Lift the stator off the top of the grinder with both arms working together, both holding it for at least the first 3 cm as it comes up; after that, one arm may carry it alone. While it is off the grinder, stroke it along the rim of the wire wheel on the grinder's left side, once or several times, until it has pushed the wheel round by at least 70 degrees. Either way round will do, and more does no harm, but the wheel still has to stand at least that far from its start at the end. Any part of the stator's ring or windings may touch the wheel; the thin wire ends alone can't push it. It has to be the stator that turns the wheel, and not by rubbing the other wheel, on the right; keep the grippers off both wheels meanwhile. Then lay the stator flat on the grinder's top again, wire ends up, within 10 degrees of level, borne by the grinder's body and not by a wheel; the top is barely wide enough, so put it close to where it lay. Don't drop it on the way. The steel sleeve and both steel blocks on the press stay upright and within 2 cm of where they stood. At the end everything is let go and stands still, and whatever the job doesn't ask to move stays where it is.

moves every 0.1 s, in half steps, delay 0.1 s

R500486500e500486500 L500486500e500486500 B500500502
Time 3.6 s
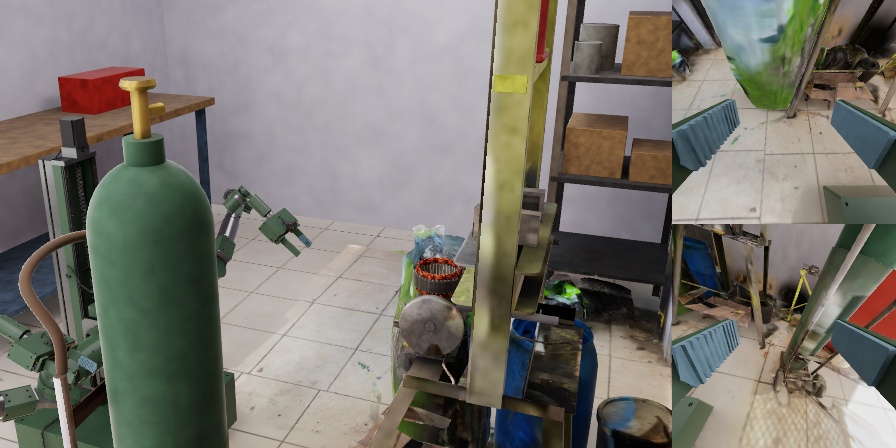C520 R349733620587537467475475406086e245753590 L473735824572563471462501408086e398716919 E500500

R500468500e497472503 L503470501e500470500
R500464500e496464502 L503464501e501462502
R500460500e498460501 L503460501e501456502
R499458498e498462501 L503460501e500460500
R499458498e497464503 L503460501e500462500
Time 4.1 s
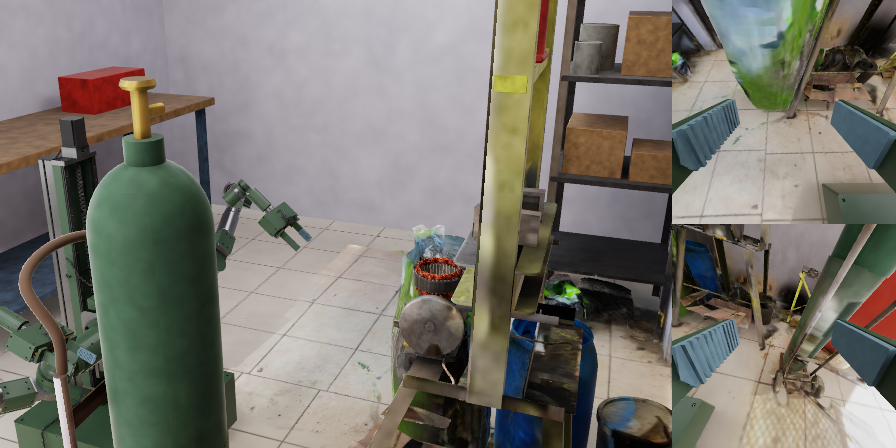C520 R349725620587537468476475406086e245747590 L473728823572563471461501408086e398710919 E500500

R500462500e497464503 L503464501e503460501
R498458501e496460502 L504460500e503458501
R498458501e497462503 L504460500e500460500
R500462500e496464502 L502462499e501460502
R500460500e496462502 L502460499e503456501
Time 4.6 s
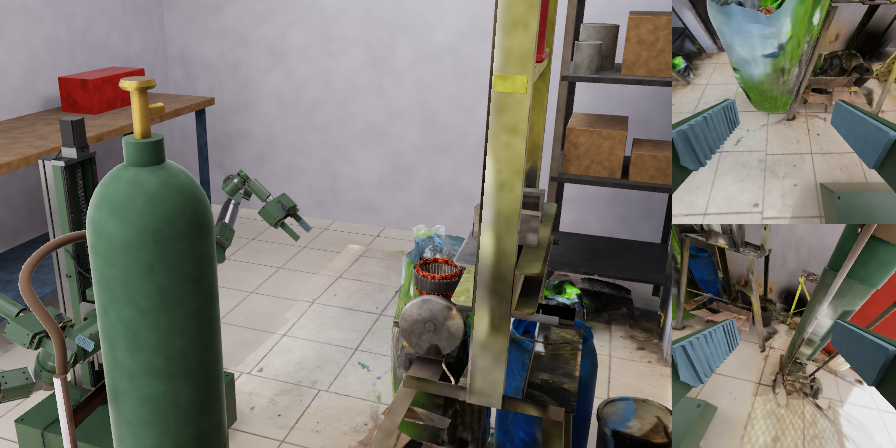C520 R349716620587537468476475406086e245738590 L473719824572563471462501408086e398702919 E500500

R500458500e496462502 L503460501e501460502
R499462498e496464502 L503464501e502460504
R499458498e496462502 L503460501e502456504
R500458500e498462501 L503460501e501460502
R500460500e498462501 L503460501e500462500
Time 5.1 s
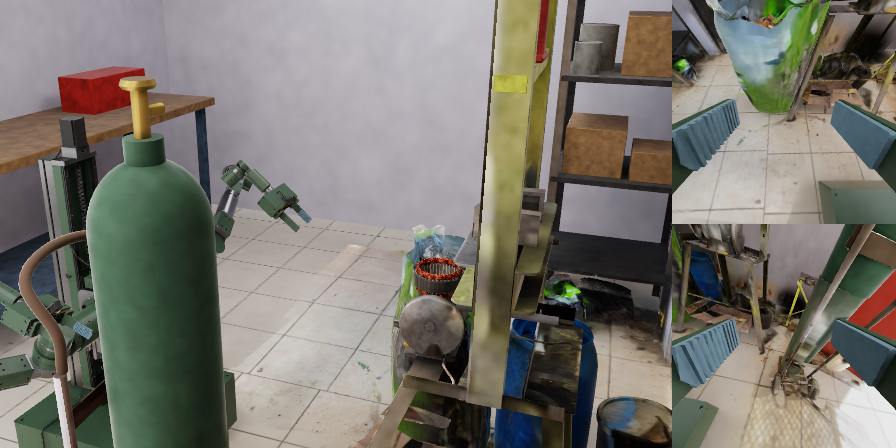C520 R349707620587537468476475406086e245729590 L473710824572564471462501408086e398693919 E500500

R500464500e496464502 L503464501e501462502
R498458501e496462502 L503460501e501458502
R498458501e497462503 L503460501e500460500
R500462500e496464502 L503464501e503460501
R499458498e496462502 L502460499e503456503
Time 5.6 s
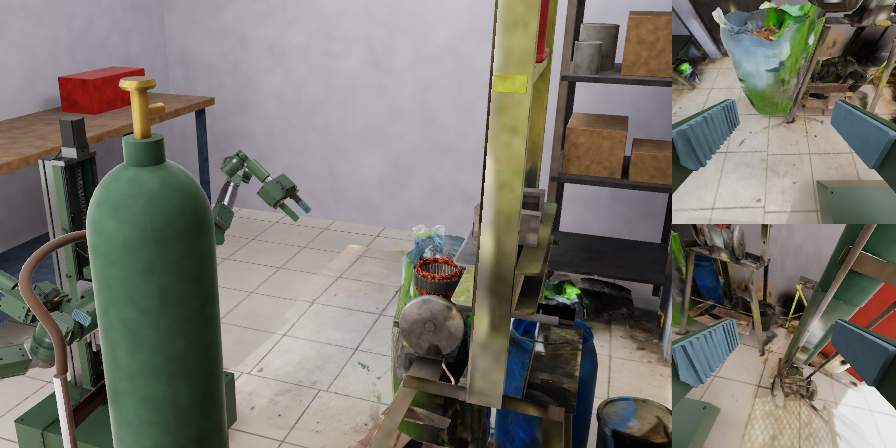C520 R349698620587537468476475406086e245721590 L473702824572564471462501408086e398684919 E500500

R499458498e496464502 L504460498e500458500
R500460500e497464503 L504462500e500462500
R500464500e496464502 L503464501e501462502
R500458500e498462501 L503460501e501458502
R498458501e498462501 L503460501e500462500
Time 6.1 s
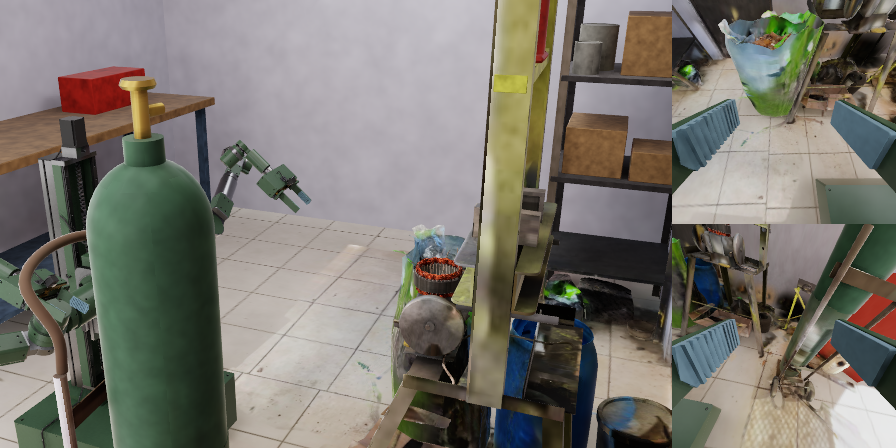C520 R349690620587537468476475406086e245712590 L473693824571564471462501408086e398675919 E500500

R500462500e496464502 L503464501e503460501
R499458498e496462502 L503460501e501456502
R499458498e496464502 L503460501e500460500
R500460500e497464503 L503460501e500462500
R500462500e496464502 L503462501e501460502
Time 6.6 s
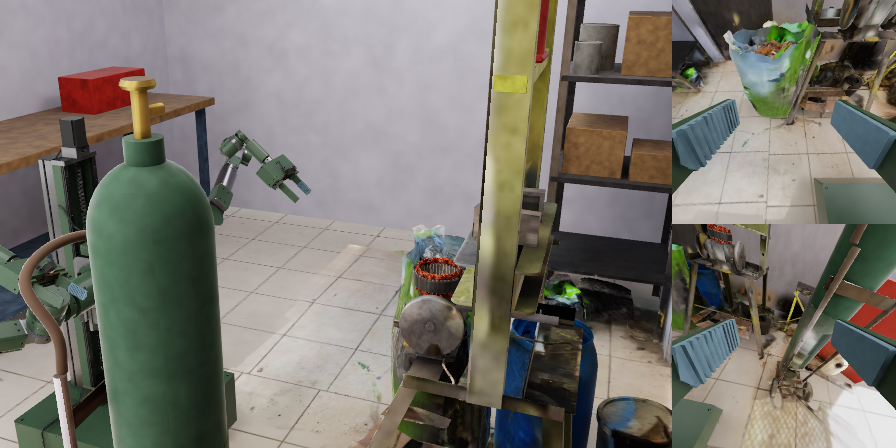C520 R349681620587537468476475406086e245703590 L473684824572563471462501408086e398667919 E500500

R498458501e496462502 L502460499e503456501
R498458501e496464502 L502462499e502460499
R500464500e496464502 L503464501e503460501
R499458498e496462502 L503460501e502456504
R499458498e498462501 L504460500e501460502
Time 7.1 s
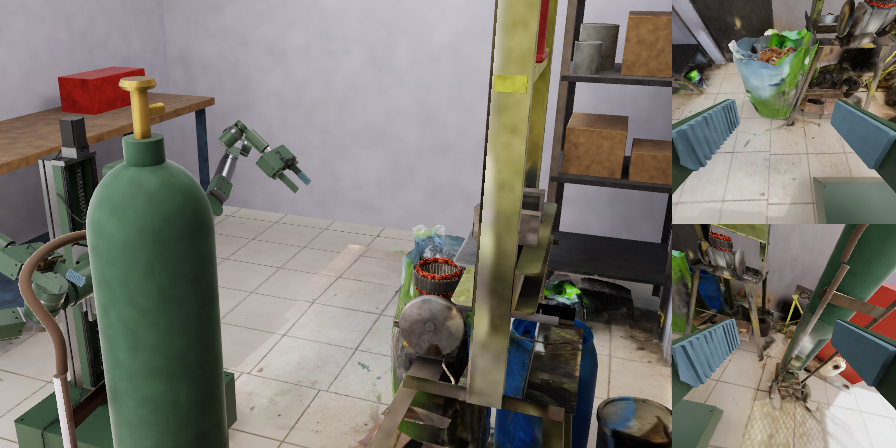C520 R349672620587537467476475406086e245694590 L473676824572564472462502408086e398658919 E500500

R500458500e499462503 L504460500e500462500
R500464500e496464502 L503464501e501462502
R498458501e496462502 L503460501e501458502
R498458501e497462503 L503460501e500460500
R500462500e496464502 L503462501e501460502
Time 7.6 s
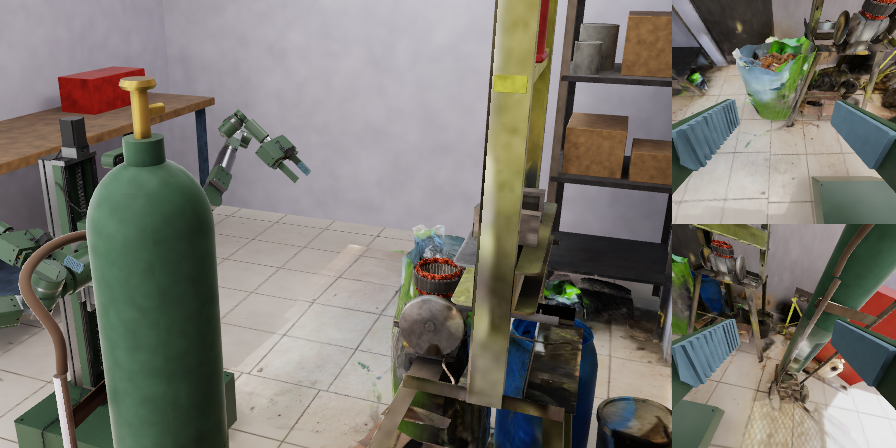C520 R349664620587537468476475406086e245686590 L473666824572563471462501408086e398649919 E500500

R499460498e496462502 L503460501e501458502
R499466498e496470502 L503468501e501466502
R500482500e496484502 L502484499e503480503
R500488500e496490502 L503490501e501488502
R500496500e496498502 Le500496500
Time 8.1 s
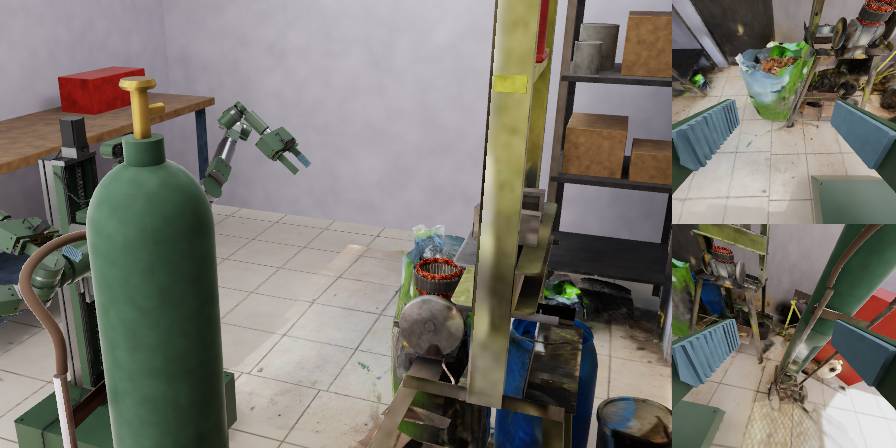C520 R349658620587537468476475406086e245680590 L473661824572564471462501408086e398643919 E500505

R498496501e496498502 L503496501e500496500
R498494501e498498501 L502496499e500496500
R500494500 L502496499
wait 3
E500627
E500627
E500584
E500524
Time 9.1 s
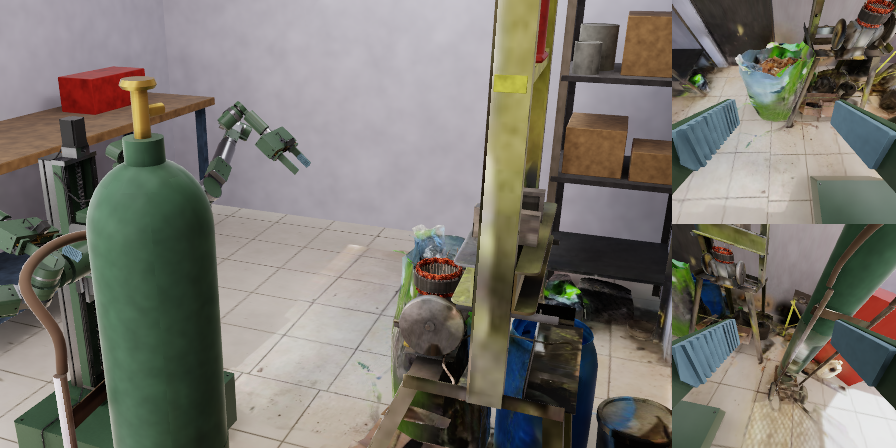C520 R349658620587537467475475406086e245680590 L473661824572564471462501408086e398643919 E500522

hold
hold
B505500501
B510501501
B515502502
B518502502
